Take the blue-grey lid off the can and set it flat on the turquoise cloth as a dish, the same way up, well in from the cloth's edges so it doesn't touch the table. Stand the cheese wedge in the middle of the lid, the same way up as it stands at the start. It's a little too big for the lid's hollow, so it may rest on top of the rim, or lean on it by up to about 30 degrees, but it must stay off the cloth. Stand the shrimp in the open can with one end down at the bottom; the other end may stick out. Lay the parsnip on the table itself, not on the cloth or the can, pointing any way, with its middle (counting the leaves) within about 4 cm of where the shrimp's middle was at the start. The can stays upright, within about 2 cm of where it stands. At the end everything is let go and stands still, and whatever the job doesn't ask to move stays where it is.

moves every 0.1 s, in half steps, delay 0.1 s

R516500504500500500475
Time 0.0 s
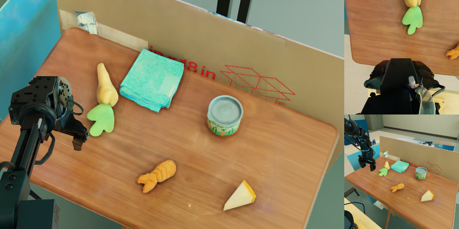C563 R454692335495600495405497530051

R537494510502498498475
R575494516502498498486
R608492523502498496500
R630494525
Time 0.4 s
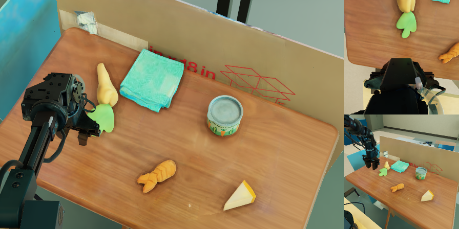C563 R465691337495600495404496526026

R636492526502500496500
R640494524
R640494524501500494500
R640496522
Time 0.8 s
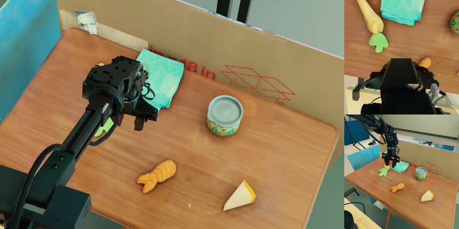C563 R489689343496600497403497523026

R640496522501500494500
R639496518501500494500
R639496518500498496500
R633496515500498496500
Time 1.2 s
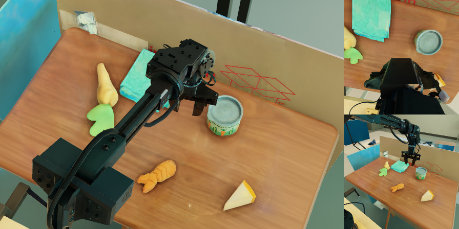C563 R514687350498600498402499520026

R621500512
R596516510500500496500
R570534507
R538546498
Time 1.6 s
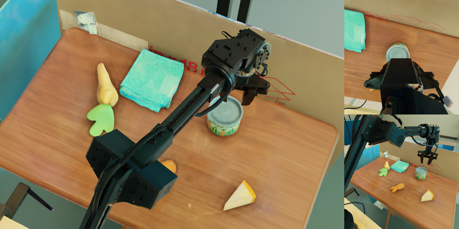C563 R532691353499600499402499520026

R518552498
R510540497
R507530495
R507516495
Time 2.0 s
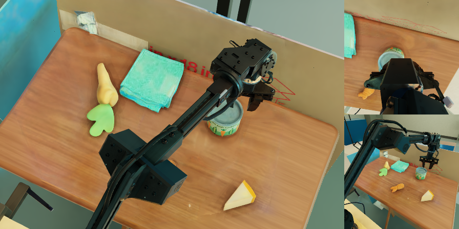C563 R533697354499600499402500520026

R509504493
R509504495
R509502495
R509502495
R509502493
R506500497
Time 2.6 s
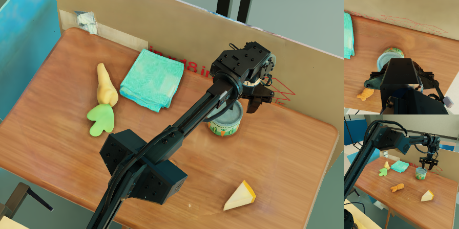C563 R534697354500600499402500520026

R504502496
R504500496
hold
hold
hold
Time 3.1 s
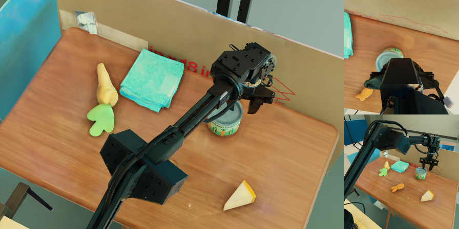C563 R534698353500600499402500520026

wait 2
R501506492
R504510484500498498500
R499512490
R496510498
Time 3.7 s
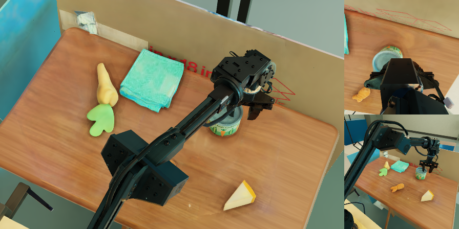C563 R534702351500600497402500519026

R495504506502502500500
R491508505
R494506503500502500473
R493502505500500500473
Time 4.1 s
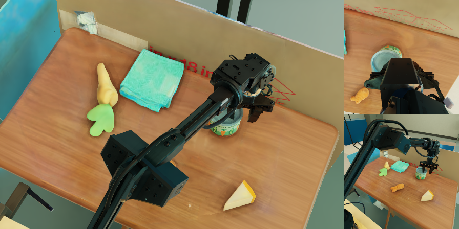C563 R534702351501600499402501519010

R496502504500500502488
R494504501500500502493
R496502502500502502493
R496502502500502502493
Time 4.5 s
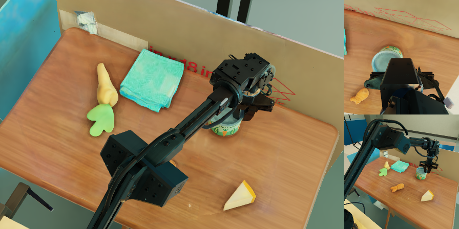C563 R534702351501600499402501519007

R494504501
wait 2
R504490500
R506478503
R510468503500500498493
R513458507
R494460518502504496493
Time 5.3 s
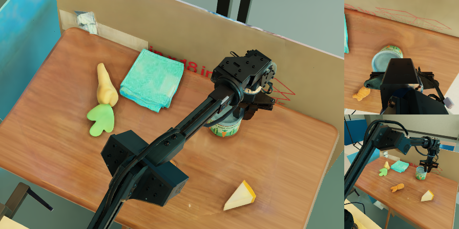C563 R535698352500600497402500520007

R477468526502508496493
R443486543502516496493
R411498561502522496493
R392500572504520496493
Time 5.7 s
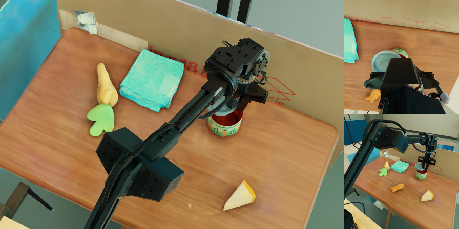C563 R526698357499600496406500535007

R384504573504520496493
R395502564504522496493
R404504559504520498493
R429518543504512498493
